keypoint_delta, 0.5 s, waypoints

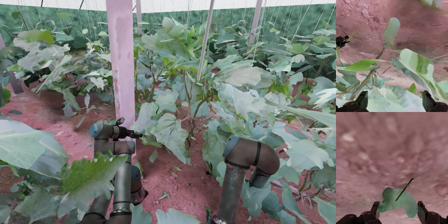R 335 1050 1007, -43 73 54, -88 -18 -45, 63. L -206 659 973, 62 48 61, -74 11 66, 88. Camera 1079, 0 45 89, 100 0 0

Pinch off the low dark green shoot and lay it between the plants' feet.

R499502501507501505492499496
